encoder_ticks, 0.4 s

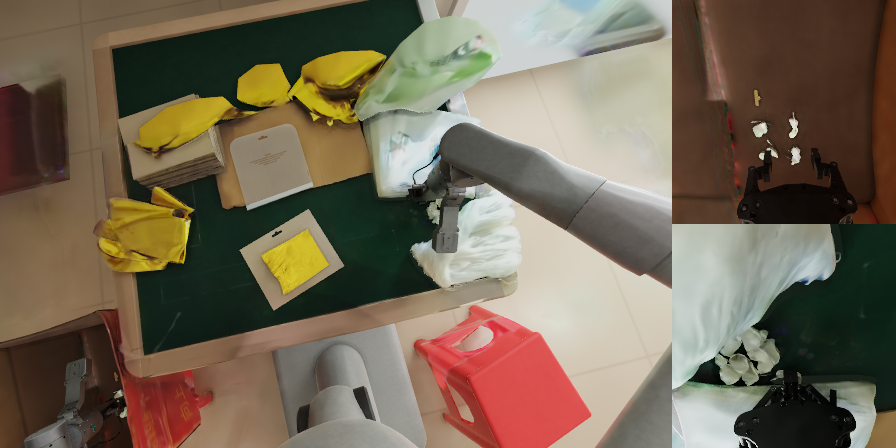R joints 89 56 -117 -84 -26 -43 50, 422 -316 16, 0 -1 -100, 17 99 -1, 0. L joints -21 80 93 -74 -92 13 5, 121 595 -183, 7 19 -98, 11 -98 -18, 49. Camera 284 -70 703, 19 -4 -98, -24 -97 -1
3060,2681,716,1088,1750,1554,2621,0,1808,2956,3107,1208,997,2199,2110,49

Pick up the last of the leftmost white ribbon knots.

3059,2661,717,1077,1771,1578,2640,0,1808,2956,3107,1208,997,2199,2110,50
